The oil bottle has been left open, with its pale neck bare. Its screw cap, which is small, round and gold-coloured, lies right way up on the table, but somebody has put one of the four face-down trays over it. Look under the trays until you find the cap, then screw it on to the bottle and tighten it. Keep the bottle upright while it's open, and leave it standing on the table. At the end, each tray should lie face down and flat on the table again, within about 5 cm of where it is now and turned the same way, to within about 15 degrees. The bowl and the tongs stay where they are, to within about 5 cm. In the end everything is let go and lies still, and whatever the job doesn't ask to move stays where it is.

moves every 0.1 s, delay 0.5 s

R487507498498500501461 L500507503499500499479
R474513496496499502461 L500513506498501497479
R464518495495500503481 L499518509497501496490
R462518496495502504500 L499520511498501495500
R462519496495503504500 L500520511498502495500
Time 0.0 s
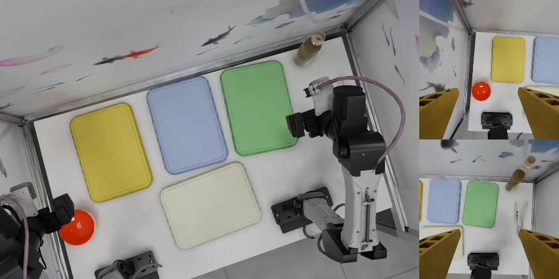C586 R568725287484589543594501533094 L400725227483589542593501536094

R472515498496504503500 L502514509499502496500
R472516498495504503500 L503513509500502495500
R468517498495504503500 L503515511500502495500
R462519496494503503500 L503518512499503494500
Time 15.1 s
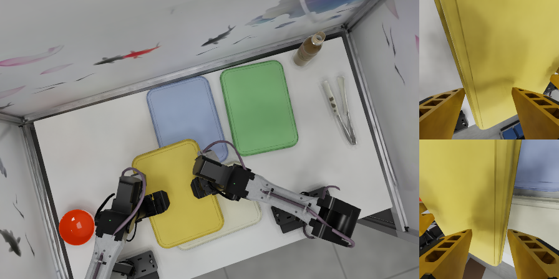C586 R501780235461590483586543529056 L461779222530595510591468527074

R507483474496495512500 L544488483500498488500
R510484473495496512500 L546488482500499487500
R506484476495496512500 L542487485500498487500
R498483480495496512500 L533486490501498487500
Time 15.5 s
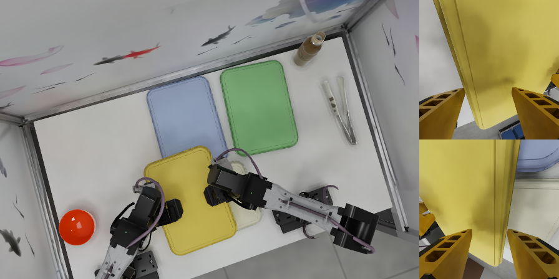C586 R511780229461590483585543530056 L471779216530595511591468528074

R495486483495496512500 L530489493501498488500
R493489484496497512500 L528491495501499488500
R493490484496497512500 L528492496501499488500
R491489485495497512500 L526493497501500489500
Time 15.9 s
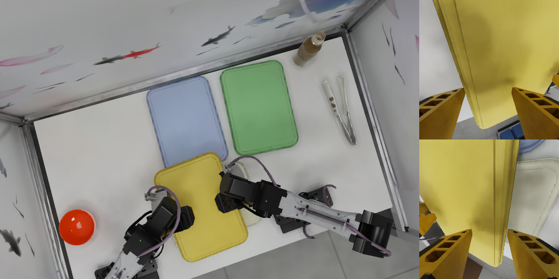C586 R519781224460590483585543531056 L480780211529595511590469529074

R490488487495497512500 L525493497501500489500
R489488487496496512500 L524494497501500490500
R489487487496496512500 L524494497501500490500
R488487487496497512500 L524493498501501490500
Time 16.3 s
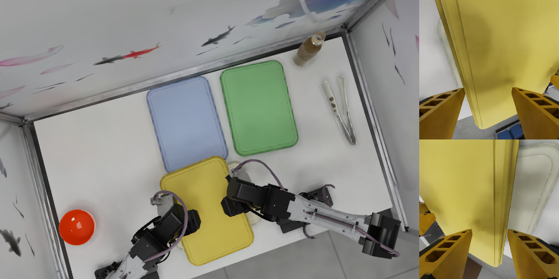C586 R523782222460590483585543531056 L484781208530595511589468531074

R486485489496497512500 L521492499501501490500
R484483490496497512500 L519490500501501490500
R482482491496497513500 L518489501501501490500
R482482491496497513500 L518489501501501490500
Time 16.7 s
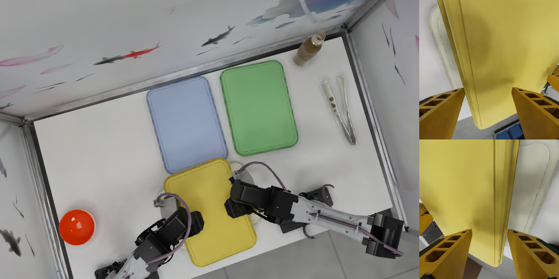C586 R526784220461590483585543531056 L486782207531594512589467532074

R483482491496497513500 L518489501501501490500
R483482491496496512500 L518489501501501490500
R482482491496496512500 L518489501501501490500
R482482491496496512500 L518489501501501490500
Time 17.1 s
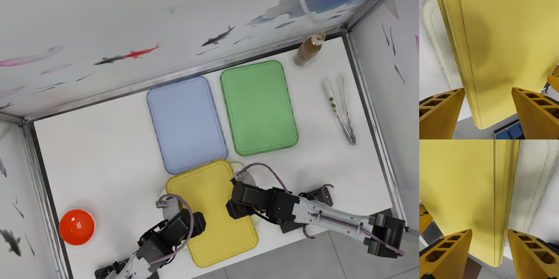C586 R527785220461590483585543531056 L487783206531594512589467532074

R475478494496496512500 L511485505501501490500
R468474498496496512500 L504481508501502490500
R456468505496496513500 L493478515501503490500
R446462511496496515500 L484474520502504490500
R444462514497496514500 L483470524505505489500
R445467515497496513500 L484471527507507488500
R445472516497497513500 L484473528507508487500
R444474516497497513500 L484475529507509487500
R456475509497496512500 L496477522507509487500
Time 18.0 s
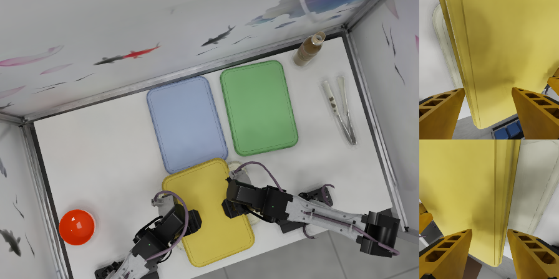C586 R522784221462591482585542531056 L482783208531595509588468535074

R455475509497496512500 L496480522507509487500
R450474511497496513500 L492482523506509487500
R443474515497496513500 L487482528506508486500
R454474509497496513500 L497482522506508487500
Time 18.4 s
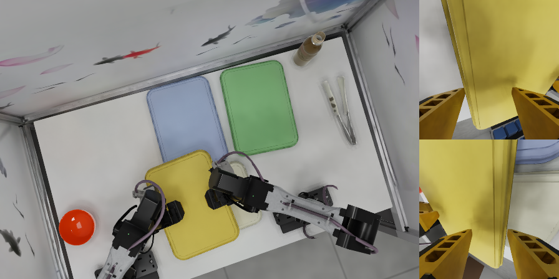C586 R509781228460590482585544530056 L469781215531595509587468537074

R454474508497496513500 L497482522506509487500
R450473509497496513500 L494482523506508486500
R443472513497496513500 L488483529507507486500
R454473507497496513500 L499483522507507486500
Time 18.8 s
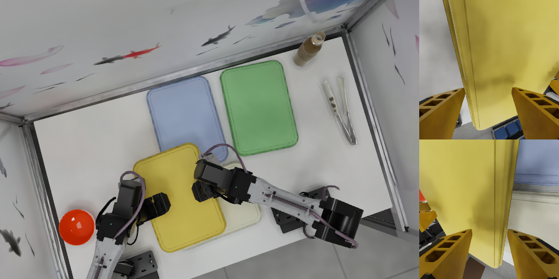C586 R499781234460590482585543529056 L459780221532594509587467536074

R454473506497496513500 L500483523507507486500
R450472507496496512500 L496483525507507485500
R442473511496496512500 L489484530507506485500
R453473506497495513500 L500484524508506485500
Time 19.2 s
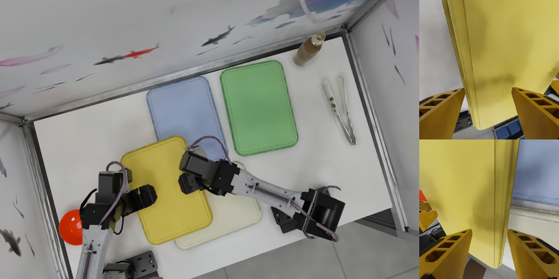C586 R489780239460590483585544529056 L449780227532595508588468535074

R454473504497495513500 L502483524508506485500
R451472505496495513500 L499483526507506485500
R442473509497495513500 L491484531508505485500
R453474503496495513500 L502485525508505485500
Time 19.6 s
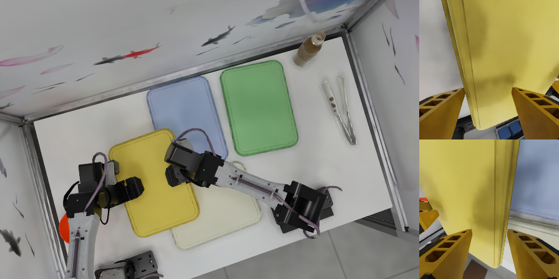C586 R479780245460590483586543528056 L439780233532595508588468534074

R453474501496494513500 L503485525508505485500
R451473502496494512500 L501484527507505485500
R446474503497494513500 L496485530508504485500
R445476502497494513500 L496487531508504485500
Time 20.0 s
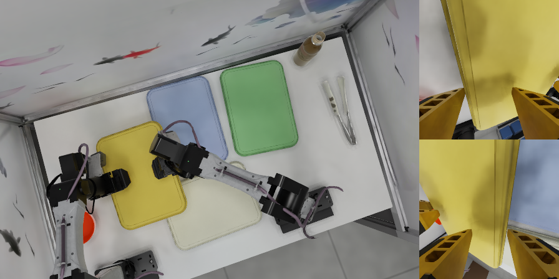C586 R469779251459590484586544527056 L429780239532594508589467532074

R445476502496494513500 L496488532508504486500
R454477497496494513500 L505488527508504486500
R457484495496494516500 L509496524507504486500
R458489493494493518500 L509502523506504485500
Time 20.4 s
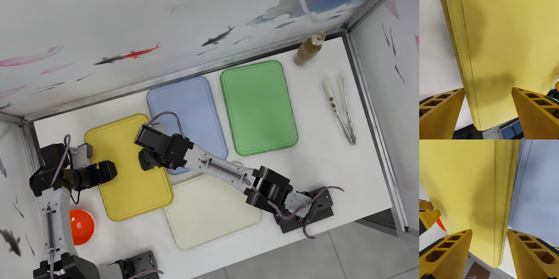C586 R459778257459590484586543527056 L419780246532594509589467530074

R458498493494493518500 L510512523506504485500
R460506490493492517500 L513519520506503485500
R469507485494492513500 L522518517507503486500
R473504482495492511500 L527515514507503486500
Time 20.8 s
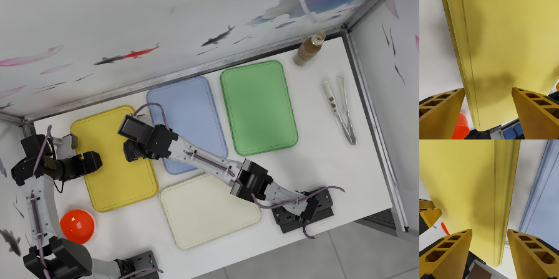C586 R448779263458590485586544526056 L408781252532594510590467529074

R477501479496492509500 L532511509505503485500
R479501479496493508500 L534513503503502484500
R480500478496493507500 L535512502502502484500
R480499478497493507500 L535509502502502484500
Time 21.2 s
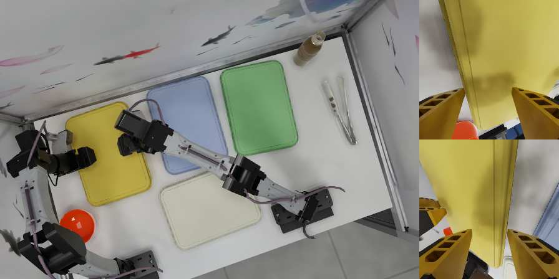C586 R441786267453587485583549525056 L401788256532594509590467529074

R481496480498493507500 L533506502502502485500
R482493482498494507500 L531504502502502486500
R482490483499494508500 L529503502502502487500
R483489485499494508500 L528503501502501487500
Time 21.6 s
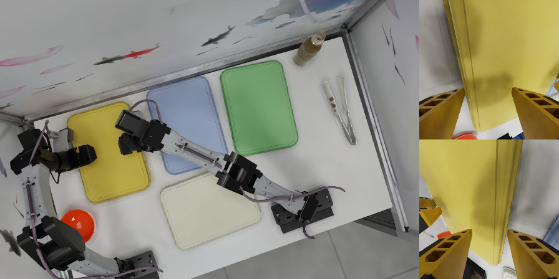C586 R441794267454588484584548525056 L400794258531594511591467527074

R484491485499495507500 L527504501502501488500
R485494485499495506500 L526505499501501488500
R486496486499495506500 L525505499500501489500
R486496486499495506500 L525504499500501489500
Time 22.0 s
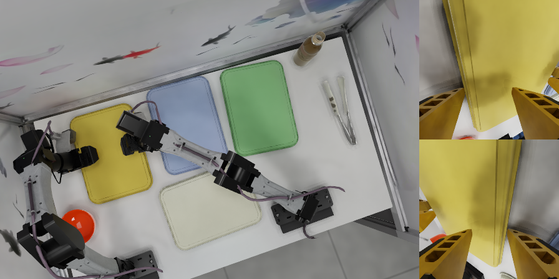C586 R441799267457589483585546524056 L401797257533594510590466527074

R486496486499495506500 L525503499501501489500
R486496486499495506500 L525503499501501489500
R487496486499495505500 L526503499500501488500
R486496486499495506500 L526503499500501488500
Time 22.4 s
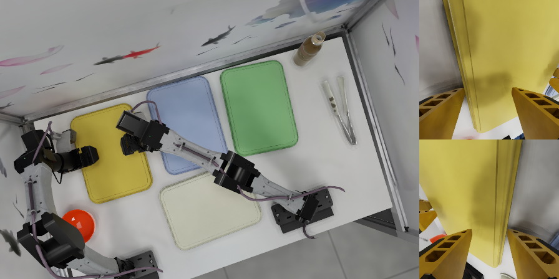C586 R441799267457589483585546524056 L401797257532594510590466527074

R486496486499495506500 L525503499501501489500
R487496486499495505500 L525503500501501489500
R487496486499495505500 L526503499500501488500
R491502491500497503500 L519506496499500491500
R497509496500498500500 L512508494498500494500
R502504502502499500500 L502505492498499497500
R507499509503500501500 L492502491498499499500
R508481509502500502500 L492489491
R509462508501500503500 L493476493
R521446500501500503518 L503462490
R528430497503500505518 L514452487503498502500
R535434493504500506509 L523456482504498502500
R536450492504499505500 L530466477503497502500
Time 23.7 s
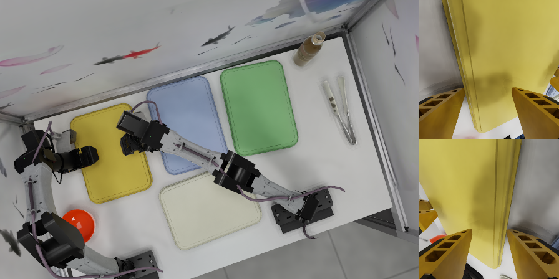C586 R441799267456588484585547525056 L401798257532594510590466527074

R541474490503499502500 L535482474
R533491494 L527493478498497499500
R534494494 L524495481500496500500
R536490493503500501500 L527495479501496500500
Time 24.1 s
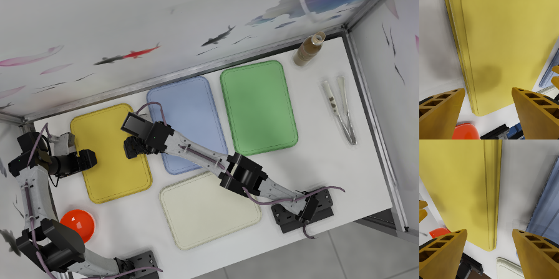C586 R448790264459589482586544525072 L402789253534594508590466528074

R543486490503500500500 L533494474500496500500
R531483496504500502500 L525493481501496500500
R530485497505500502500 L525494481501496500500
R535490495505500501500 L527497478500496499500
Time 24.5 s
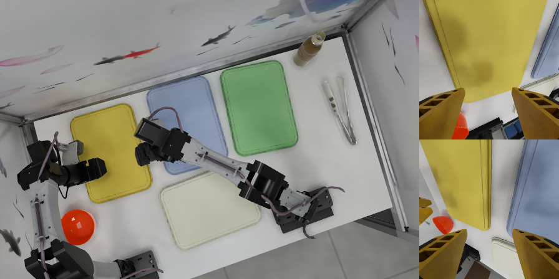C586 R459784259458589482585545526072 L412784247533594508590466527074

R544493491504501500500 L534497473499496499500
R532491496504501501500 L525497480500496499500
R532491496505501501500 L524497481500495499500
R536493495505500500500 L526499479500495500500
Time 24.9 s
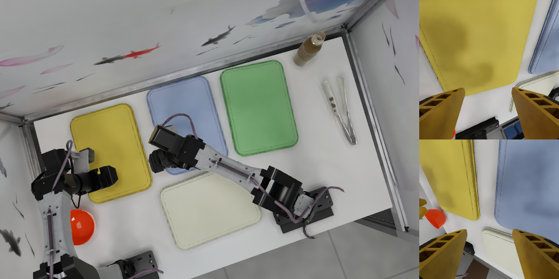C586 R470784254460590482586544527072 L421783241532594509590467528074

R544495491504500499500 L533499473500496500500
R532494496505500500500 L524498479500495500500
R532495496505501500500 L522499479499495500500
R537497494505501500500 L524501478499494500500
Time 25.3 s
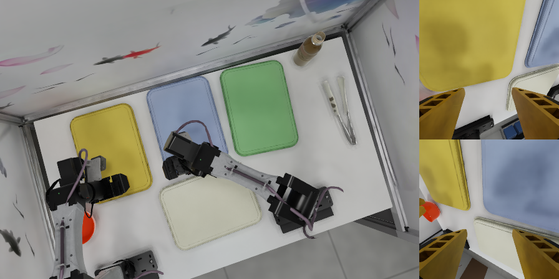C586 R480783249461590481586543528072 L430783235532594509590467528074

R544498490504500499500 L530502473499495500500
R532496495504500500500 L521501479499494500500
R532497495504500500500 L520502479499494500500
R538501492504501499500 L522503478498494501500
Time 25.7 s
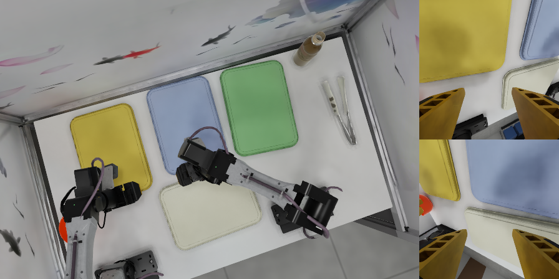C586 R491783244463591482586541529072 L439782229532594510590466528074

R545502489504501498500 L527503473498494501500
R534500494504501499500 L517503480499493502500
R534503494504500498500 L516507480499492502500
R538507491504500498500 L519510479499493502500
